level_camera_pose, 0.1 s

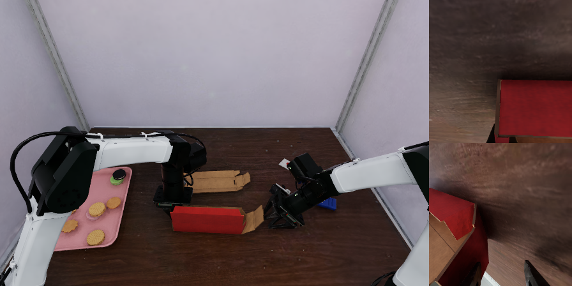R 153 629 398, -70 71 -8, 71 69 -15, 41. L -118 628 413, -4 98 -21, 100 3 -5, 8. Camera 665, 0 64 77, 100 0 0
R538657349430571492571569485041 L470657353496598479600503495008

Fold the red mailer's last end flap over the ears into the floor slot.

R528652351428569494569571487042 L471658354497598480600502495000
